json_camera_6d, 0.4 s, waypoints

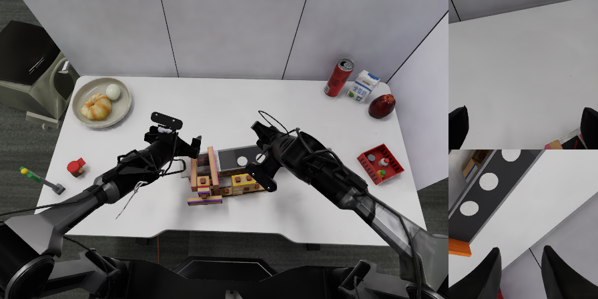R 111 -15 669, -8 -13 99, -75 -65 -14, 30. L -116 -40 770, 26 -36 90, 94 29 -15, 88. Camera 859, -1 -42 -91
{"right": {"position": [0.111, -0.015, 0.669], "rotation": [-0.657, 0.753, 0.047, -0.750, -0.645, -0.144], "gripper": 0.030}, "left": {"position": [-0.116, -0.040, 0.770], "rotation": [0.203, -0.886, -0.416, 0.945, 0.289, -0.155], "gripper": 0.088}}

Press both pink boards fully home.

{"right": {"position": [0.162, -0.012, 0.649], "rotation": [-0.860, 0.510, -0.005, -0.500, -0.846, -0.187], "gripper": 0.030}, "left": {"position": [-0.083, 0.005, 0.748], "rotation": [0.013, -0.983, -0.185, 0.993, 0.035, -0.114], "gripper": 0.100}}
